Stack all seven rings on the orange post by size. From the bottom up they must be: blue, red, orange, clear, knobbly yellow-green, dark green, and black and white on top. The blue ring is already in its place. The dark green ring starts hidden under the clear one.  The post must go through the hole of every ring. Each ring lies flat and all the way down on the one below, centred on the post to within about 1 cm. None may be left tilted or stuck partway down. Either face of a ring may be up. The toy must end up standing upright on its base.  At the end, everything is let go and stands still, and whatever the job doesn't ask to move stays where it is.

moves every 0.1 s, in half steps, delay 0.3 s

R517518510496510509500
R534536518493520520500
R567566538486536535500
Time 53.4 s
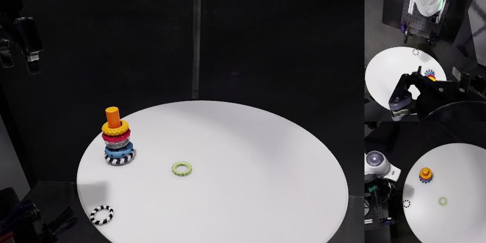C528 R417534375499600498413500549087e356457273

R591590559481550548500
R611604576477560560500
R622614587473564565500
R626618595471566566500
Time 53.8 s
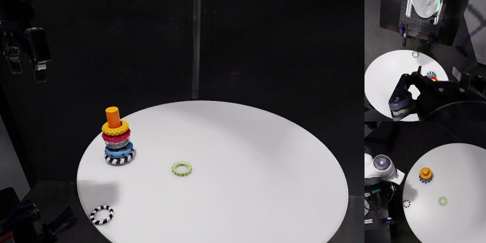C528 R421539375492600496418495557087e361454281

R624618598471566566500
R611614602471564566500
R603606605471564566500
R596600612472562564500
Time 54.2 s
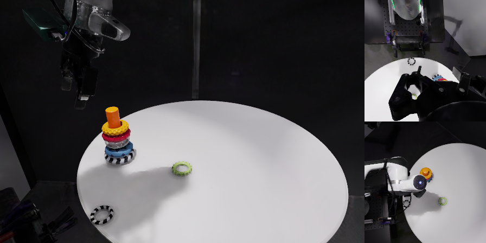C528 R434554383465593493439482577087e382445306

R592596617472562564500
R590596620473560562500
R590598620473560562500
R581588609475554559500
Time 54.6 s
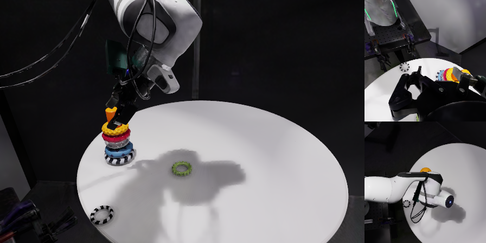C528 R450574398432573500479480596087e417459336

R572576594478550556500
R549558575485534539500
R530544560491522526500
R512522544496510515500
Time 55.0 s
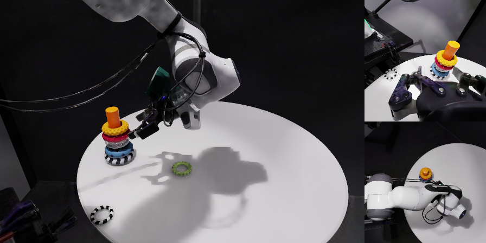C528 R460588411417554514510490599087e437481348

R498506536498506509500
R495494526498504506500
R494492521499504504500
R498490516499504504500
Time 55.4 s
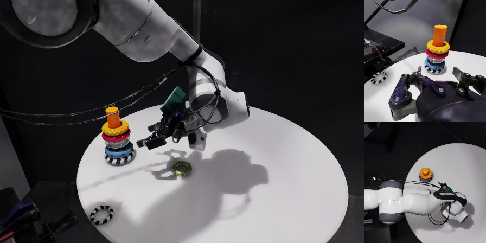C528 R465601419412542523525499597087e447499351

R499492514499504504500
R500492513499504504500
R500492513499504504500
R500492513499504504500
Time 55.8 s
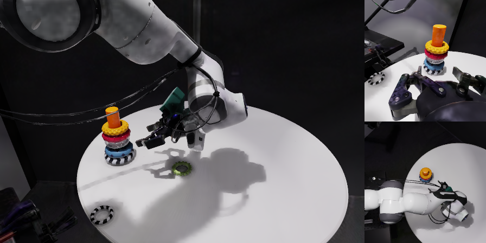C528 R464601421412541523524499597087e447501351

R500492513499504504500
R502492511
R501494508
R502496504
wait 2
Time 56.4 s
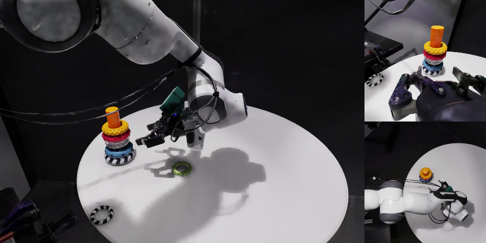C528 R464601422412540524526500597087e447501351

hold
hold
hold
hold
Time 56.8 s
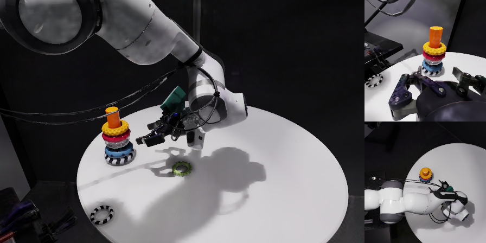C528 R464601423411540524526500597087e447501351

R476518505
R450536513
R416558522
R391576528
R391564525
R403544519500498493500
R428522509502500491500
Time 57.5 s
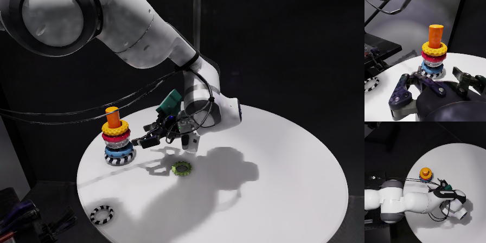C528 R460603424411538524527501596087e447502352

R450506503503500492500
R466496495504500491500
R475492494504500491500
R482492491504500491500
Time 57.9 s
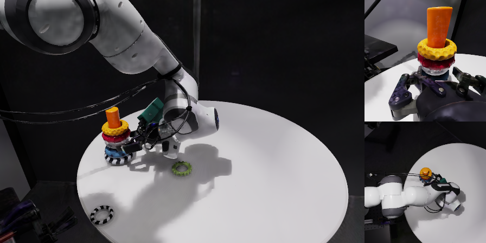C528 R445612430410537523526503596087e443502357

R482494491504500491500
R484496491504500491500
R486498492503500490500
R486498492503498490500
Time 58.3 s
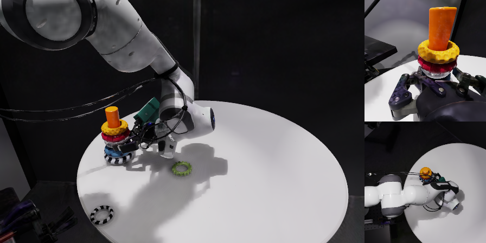C528 R443612430410537524527503596087e442501357

R486498492504498491500
R486498492502498494500
R486500489
R488504489
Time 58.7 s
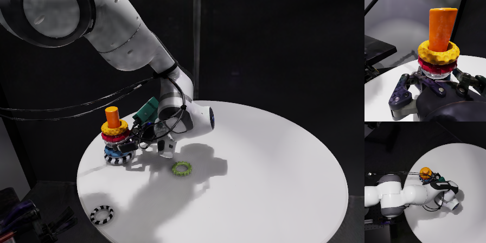C528 R442611430411538524527501596087e442499357

R494506488
R499508492
R504506495
R506504499
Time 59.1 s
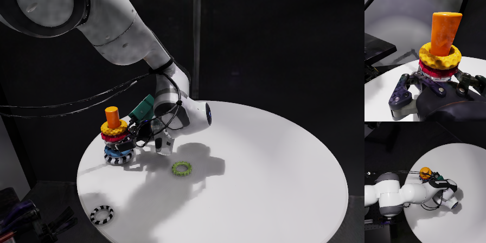C528 R441610430412540524526500597087e441496357

R504502501
hold
hold
hold
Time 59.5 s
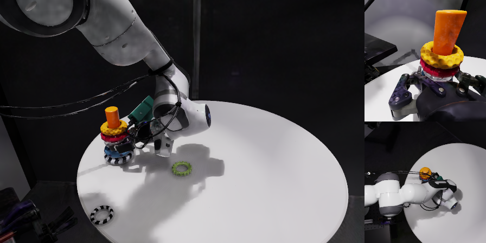C528 R440611429412540524526500596087e440496357

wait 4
R502502501500500500475
R502502501500500500475
R500502500500500500475
R500502500500500500480
R500502500500500500480
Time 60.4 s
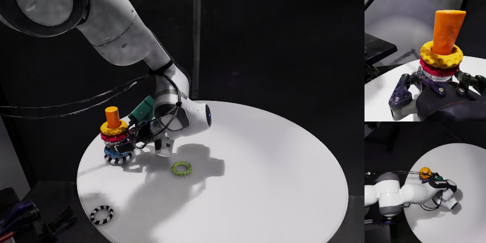C528 R441611429412540524526500596085e440496357

R500502500500500500480
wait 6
R500478500
R499456502
R500422500
R498392499
R497368498
R495356494
R490356487
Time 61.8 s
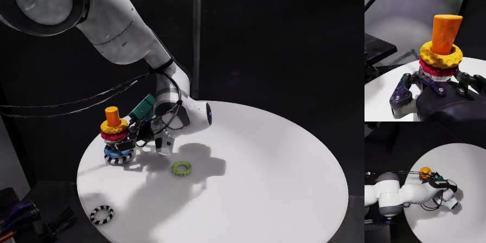C528 R441608430411539524526499597083e440495356

R486360485494502501490
R484364481494504501490
R486368479493504500490
R501394453493508500490
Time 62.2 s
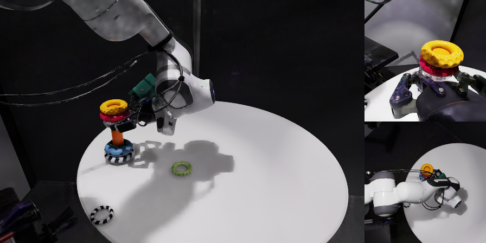C528 R443591432411539524525497597083e437486354

R518416426494512501490
R540466385494518501490
R557508355495522504490
R558554346498524503490
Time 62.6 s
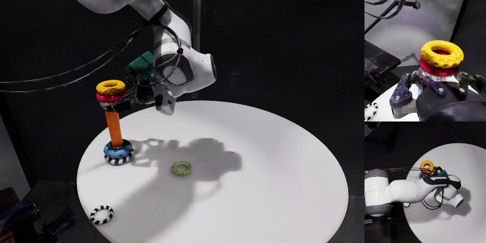C528 R443575431412540525526498597083e433477349

R552586351498524503490
R540614375497524500490
R531636398498522499490
R528648416498522499490
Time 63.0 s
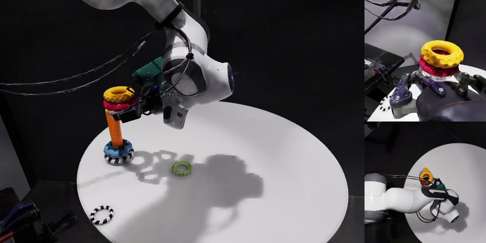C528 R454577413415539535537499593083e435474342

R529652424500522500490
R529642434500522500490
R531630443500522500490
R525600464500516500490
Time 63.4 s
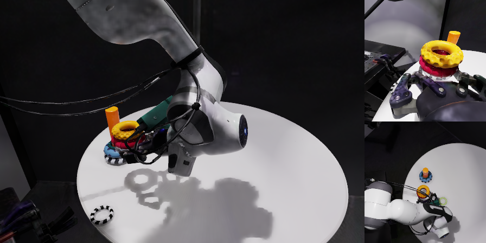C528 R461598396420540544548500587083e442480339

R522578481500508500490
R515552496
R510534507
R507520510
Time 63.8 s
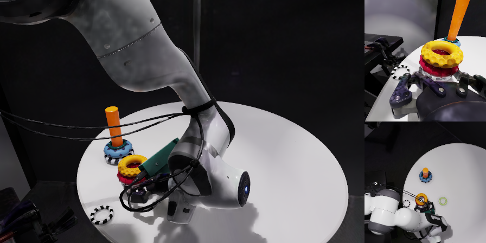C528 R464619386424540552557501582083e451491338

R503512510
R501504508
R500502507
R500502507
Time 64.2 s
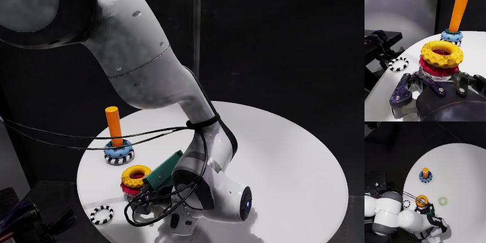C528 R466626386424540552557501582083e454498338

R500500507
R501502506
hold
hold
hold
